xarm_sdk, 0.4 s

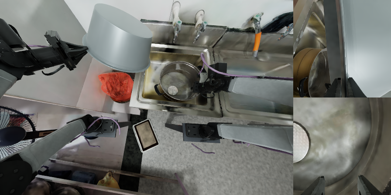R 274 -303 5, 29 2 -96, -5 -100 -3, 31. L 313 287 272, 67 -65 -34, 22 -26 94, 4. Camera 43 17 542, 27 2 -96, 5 -100 -1
right.set_servo_cartesian([274.4, -302.7, 5.3, -178.1, -16.7, -3.6])
right.set_gripper_position(292)
left.set_servo_cartesian([312.6, 286.8, 272.3, 110.0, -2.0, 45.1])
left.set_gripper_position(42)

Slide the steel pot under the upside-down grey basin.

right.set_servo_cartesian([262.3, -307.4, -0.4, -180.4, -13.9, -4.8])
right.set_gripper_position(294)
left.set_servo_cartesian([313.6, 287.8, 270.4, 110.5, -2.4, 45.2])
left.set_gripper_position(0)
